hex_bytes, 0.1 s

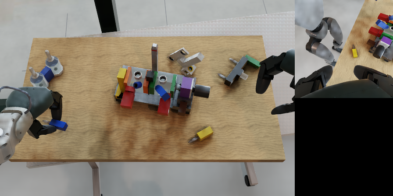R 204 541 274, -58 76 -29, -38 7 92, 37, tips -27 55 124, -26 100 122, -53 37 50. L -227 672 287, 30 94 -18, 29 9 95, 13, tips 16 70 117, 19 92 115, 49 35 46. Camera 803, -3 89 46, 100 3 0

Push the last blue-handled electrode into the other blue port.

91F85B81D7B57B2798A6F8008008008008008008008008006E08237BB8C97327E7FFF800800800800800800800800800
